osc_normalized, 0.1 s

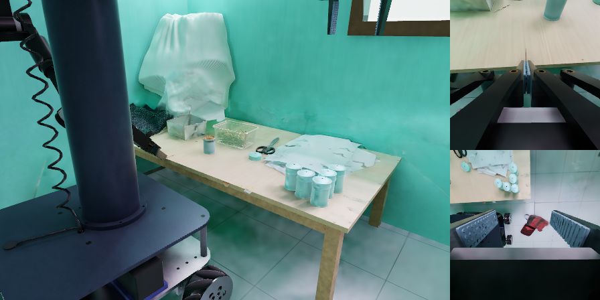R 316 -492 444, 3 2 -100, 2 -100 -1, 84. L 278 150 14, 71 1 -70, 1 -100 0, 0. Camera -319 -758 452, 67 65 -36, 70 -72 0

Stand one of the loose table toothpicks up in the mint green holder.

[0.000, 0.000, 0.000, 0.000, 0.000, 0.000, -1.00, 0.007, -0.006, 0.056, 0.023, -0.005, -0.019, 1.00]
